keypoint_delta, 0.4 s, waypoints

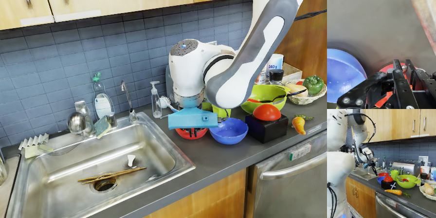R 55 423 661, 5 94 34, -99 0 15, 13. Camera 481, -5 43 90, 99 12 0

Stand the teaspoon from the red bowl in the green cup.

R519358516460513457489509462
